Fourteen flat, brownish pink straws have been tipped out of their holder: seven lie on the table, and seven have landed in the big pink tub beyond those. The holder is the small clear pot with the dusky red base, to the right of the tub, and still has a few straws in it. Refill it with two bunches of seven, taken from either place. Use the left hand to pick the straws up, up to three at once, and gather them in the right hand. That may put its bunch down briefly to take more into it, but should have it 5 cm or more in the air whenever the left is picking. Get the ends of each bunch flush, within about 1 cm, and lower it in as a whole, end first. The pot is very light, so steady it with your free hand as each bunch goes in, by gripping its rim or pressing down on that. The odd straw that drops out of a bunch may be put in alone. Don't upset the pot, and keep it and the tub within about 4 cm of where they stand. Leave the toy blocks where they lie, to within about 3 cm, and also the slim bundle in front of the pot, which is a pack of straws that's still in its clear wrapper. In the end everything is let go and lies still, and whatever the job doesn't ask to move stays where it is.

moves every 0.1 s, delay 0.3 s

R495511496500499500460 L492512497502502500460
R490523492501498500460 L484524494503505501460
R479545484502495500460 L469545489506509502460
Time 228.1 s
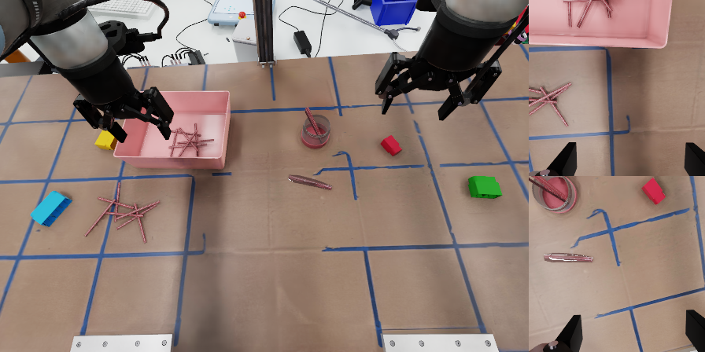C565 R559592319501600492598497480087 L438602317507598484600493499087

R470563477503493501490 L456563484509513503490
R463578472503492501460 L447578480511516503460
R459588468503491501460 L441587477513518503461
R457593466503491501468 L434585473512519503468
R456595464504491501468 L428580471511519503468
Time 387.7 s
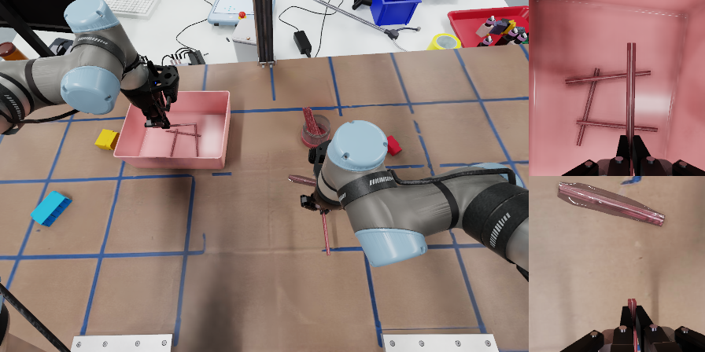C565 R530656296500600500600500503006 L421645357500600499506499400006

R498500500
R498500500
hold
hold
hold
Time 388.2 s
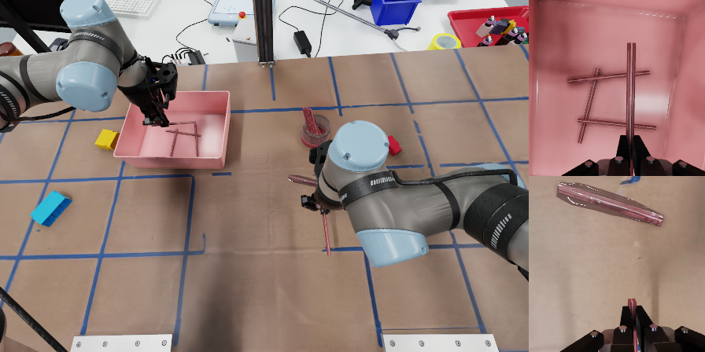C565 R530656296500600500600500503006 L421643357500600499506499400006

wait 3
L509501487500494500494
L517501474500487500494
L533500451500475500494
L545499433500464500494
L555499418500456500494
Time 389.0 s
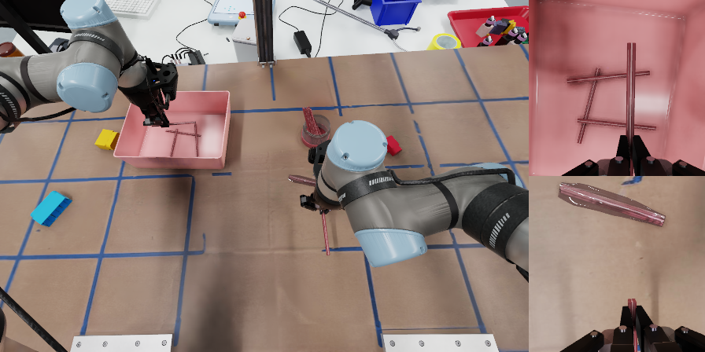C565 R529656296500600500600500503006 L422644356500600499508499400006

L561499409500451500494
L564501404500449500494
L565503402501448500494
L563517405501447500494
L561530408500447500494
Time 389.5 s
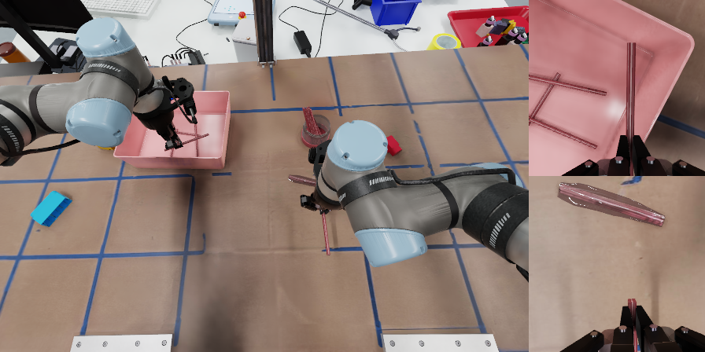C565 R530656296500600500600500503006 L437644334500600499548499412006

L558543411500447500494
L557552413500447500494
L555556416500448500494
L554558418500449500494
L545553429500456500494
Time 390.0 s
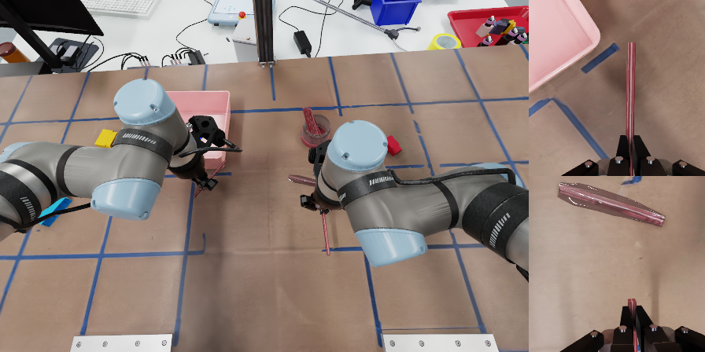C565 R530656296500600500600500503006 L454650309500600500584500446006

L538549440500463500494
L525542459500475500494
L516536474500485500494
L508527486500492500494
L504520493500496500494
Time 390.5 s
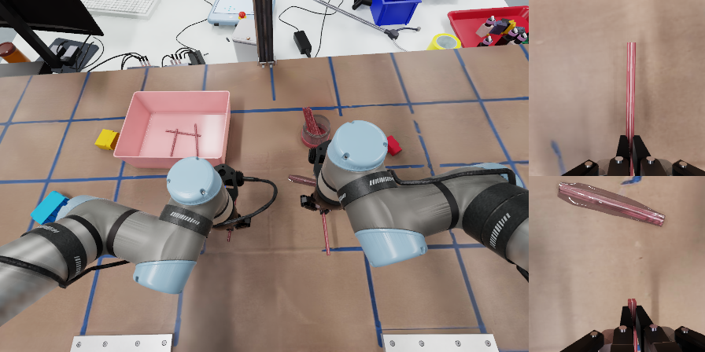C565 R530656296500600500600500503006 L470668285500600500600500495006

L502512497
L501507499
L500504499
L500502500
hold
